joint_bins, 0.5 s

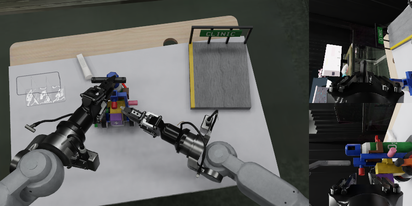R joints -44 52 -22 95 124 -10 -14, 507 56 155, 59 81 0, 0 0 -100, 29. L joints 4 -22 40 -126 5 21 10, 531 69 319, 76 -57 -30, -35 4 -94, 15. Camera 107 29 1270, 35 -5 -94, -14 -99 0

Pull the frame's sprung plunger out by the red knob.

128 128 128 128 128 128 128 82 137 128 131 131 127 124 113 0
